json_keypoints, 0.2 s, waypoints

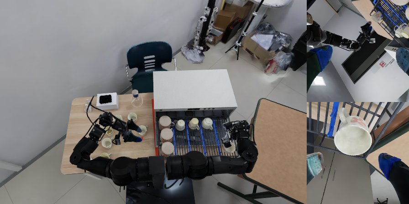R 153 -454 192, -15 -5 -99, 32 -95 0, 76. L 187 80 364, -34 -84 -43, 75 3 -66, 90. Camera -129 16 1263, 50 -2 -87, -7 -100 -2
{"right": {"points": [171.5, -447.3, 310.9, 137.7, -408.4, 192.3, 168.3, -499.4, 192.6]}, "left": {"points": [227.7, 180.6, 414.8, 228.5, 81.4, 327.5, 145.4, 78.3, 400.0]}}

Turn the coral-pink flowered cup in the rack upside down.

{"right": {"points": [166.1, -448.2, 283.1, 129.4, -409.7, 165.2, 160.6, -501.2, 165.2]}, "left": {"points": [227.6, 180.4, 414.7, 228.7, 81.2, 327.2, 144.9, 78.1, 400.5]}}
